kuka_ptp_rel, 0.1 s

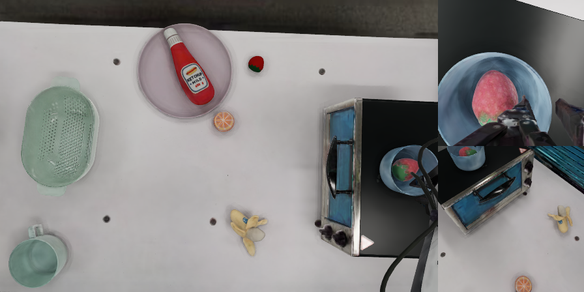R joints -25 17 -22 -106 9 121 24, 434 -440 256, -1 0 -100, -97 -26 1, 26. Camera 499 29 1055, 4 -3 -100, 2 -100 3

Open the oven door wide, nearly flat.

PTP_REL {A1 1.39, A2 -2.33, A3 0.06, A4 -0.44, A5 -1.44, A6 -1.11, A7 3.25}
GRIP(19.5)
